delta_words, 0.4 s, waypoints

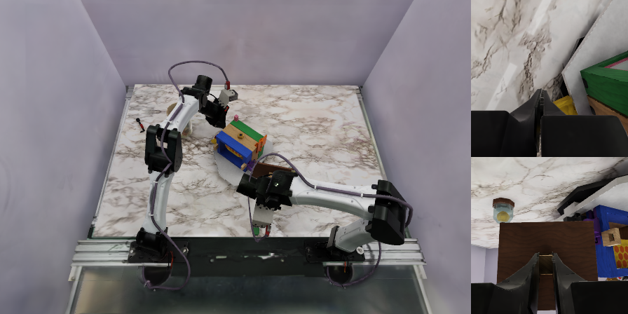R 124 820 371, 6 89 45, -98 -4 19, 14. L -41 888 659, 65 74 18, 50 -24 -84, 0. Camera 951, 1 87 50, 100 -1 0

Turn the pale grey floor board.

R right 0 tipaway 0 close 14 L right 4 down 18 away 6 tipaway 1 ccw 1
